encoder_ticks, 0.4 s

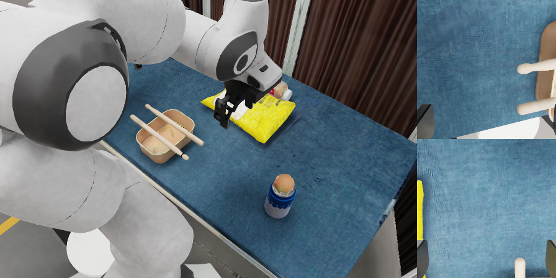R joints -3 -22 11 -155 6 133 52, 382 -195 204, 1 0 -100, -100 5 -1, 85. L joints 5 -11 -5 -150 -23 123 -26, 363 191 165, -21 -32 -92, -2 -94 33, 85. Camera -134 -541 889, 47 40 -78, 65 -76 0
2019,1793,2176,288,2111,3561,2638,85,2109,1922,1992,343,1781,3450,1755,85

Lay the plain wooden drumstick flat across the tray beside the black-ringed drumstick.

2017,1791,2168,291,2110,3549,2613,85,2109,1922,1992,343,1781,3450,1755,85
